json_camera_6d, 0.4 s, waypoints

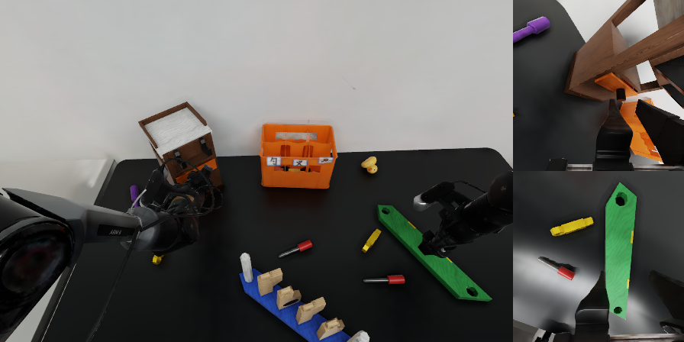R 394 154 598, -4 54 84, 88 -38 28, 67. L -139 27 648, 0 -33 94, 54 -79 -28, 34. Camera 628, -4 -65 -76
{"right": {"position": [0.394, 0.154, 0.598], "rotation": [-0.473, -0.752, 0.459, 0.880, -0.381, 0.284], "gripper": 0.067}, "left": {"position": [-0.139, 0.027, 0.648], "rotation": [-0.842, -0.509, -0.178, 0.539, -0.795, -0.280], "gripper": 0.034}}

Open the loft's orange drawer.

{"right": {"position": [0.395, 0.153, 0.597], "rotation": [-0.474, -0.752, 0.458, 0.880, -0.382, 0.284], "gripper": 0.068}, "left": {"position": [-0.139, 0.017, 0.675], "rotation": [-0.842, -0.509, -0.177, 0.539, -0.795, -0.279], "gripper": 0.034}}
